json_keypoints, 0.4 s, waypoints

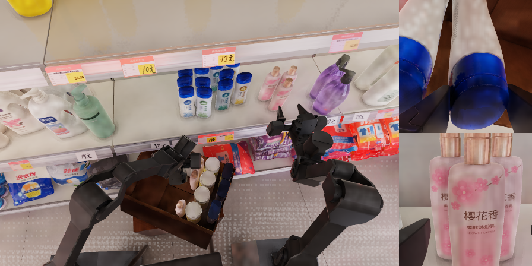R 468 -399 116, 100 6 -2, 6 -100 -1, 65. L 392 -2 -109, 43 -8 -90, 8 100 -5, 30. Camera 56 -58 781, 45 -3 -89, -6 -100 1
{"right": {"points": [347.8, -405.3, 118.8, 465.2, -356.3, 116.6, 469.9, -440.8, 115.6]}, "left": {"points": [340.4, 7.8, -1.2, 393.7, 23.3, -110.5, 389.8, -26.6, -108.0]}}

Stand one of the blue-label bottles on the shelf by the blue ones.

{"right": {"points": [345.4, -406.3, 118.9, 462.9, -357.4, 116.8, 467.5, -442.1, 115.8]}, "left": {"points": [340.5, 7.4, -1.1, 393.3, 16.9, -110.1, 390.4, -20.5, -108.3]}}
